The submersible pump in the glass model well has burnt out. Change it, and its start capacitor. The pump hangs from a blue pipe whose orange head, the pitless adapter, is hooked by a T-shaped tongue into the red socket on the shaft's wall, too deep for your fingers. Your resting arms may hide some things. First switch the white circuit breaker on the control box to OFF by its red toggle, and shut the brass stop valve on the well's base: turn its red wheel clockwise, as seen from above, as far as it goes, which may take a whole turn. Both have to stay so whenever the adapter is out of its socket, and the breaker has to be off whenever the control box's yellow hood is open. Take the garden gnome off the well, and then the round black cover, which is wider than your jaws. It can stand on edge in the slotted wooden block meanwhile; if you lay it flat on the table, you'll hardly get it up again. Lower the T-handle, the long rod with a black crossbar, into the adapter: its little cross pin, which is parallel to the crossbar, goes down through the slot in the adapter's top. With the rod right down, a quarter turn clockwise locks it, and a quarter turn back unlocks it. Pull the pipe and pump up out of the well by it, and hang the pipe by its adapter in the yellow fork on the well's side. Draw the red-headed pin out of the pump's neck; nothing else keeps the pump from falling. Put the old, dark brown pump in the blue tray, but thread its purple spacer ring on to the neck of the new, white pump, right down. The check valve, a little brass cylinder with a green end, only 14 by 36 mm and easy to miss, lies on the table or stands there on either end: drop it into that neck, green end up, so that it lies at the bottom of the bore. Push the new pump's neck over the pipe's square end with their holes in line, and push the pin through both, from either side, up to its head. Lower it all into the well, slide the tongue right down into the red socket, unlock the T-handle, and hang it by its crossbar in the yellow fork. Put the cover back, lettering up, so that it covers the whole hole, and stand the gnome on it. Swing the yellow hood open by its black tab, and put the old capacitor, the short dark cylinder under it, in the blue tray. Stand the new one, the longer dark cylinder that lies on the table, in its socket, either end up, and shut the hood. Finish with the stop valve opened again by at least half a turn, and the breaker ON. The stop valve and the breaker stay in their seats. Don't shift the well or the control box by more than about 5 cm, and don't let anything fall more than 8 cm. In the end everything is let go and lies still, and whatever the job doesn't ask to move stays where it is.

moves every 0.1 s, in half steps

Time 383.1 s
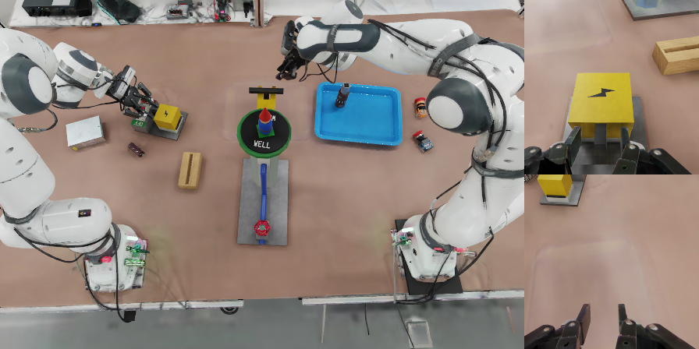C568 R510738444447584506512500599030e603632351 L393763419568571482475499403042e363630348

L496498502
hold
hold
hold
hold
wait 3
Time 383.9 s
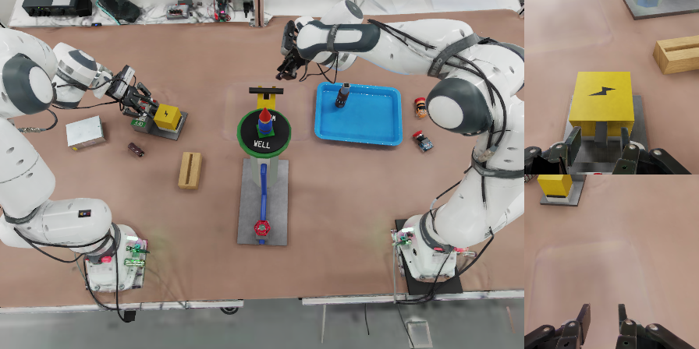C568 R510738444447584506512500599030e603632351 L393763419568571482475500403042e363630348

L500496500500498500460
L500496500500498500460
L500498500500500500461
L500498498500500500476
L500498498500500500488
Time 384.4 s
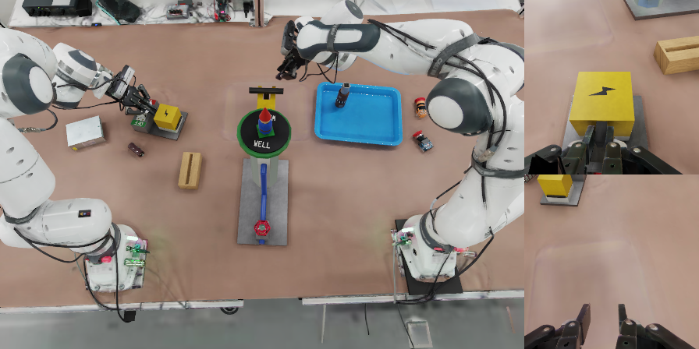C568 R510738444447584506512500599030e603632351 L393763420569571483476500403012e364630348

L500498498500500500488
L500498498500500500488
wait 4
L504492498502500506490
L506488496504500512490
L508484496505500520490
L510480494505500524490
L514476495503500526490
L514476495503500526490
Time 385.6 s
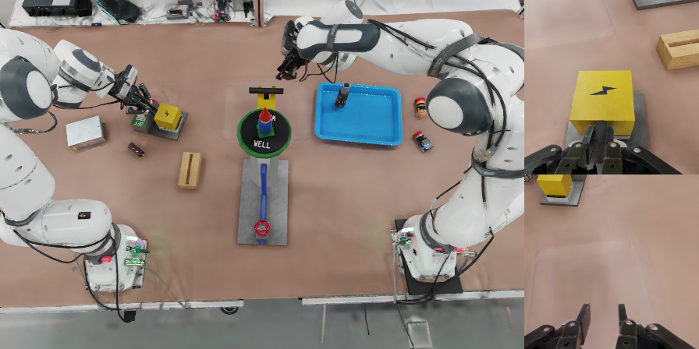C568 R510738444447584506512500599030e603632351 L394761419562578486476502403012e366626343

L516476495501500526490
L516476495501500526490
L516476493501500526490
L516478493501500526490
L518478493501500526490
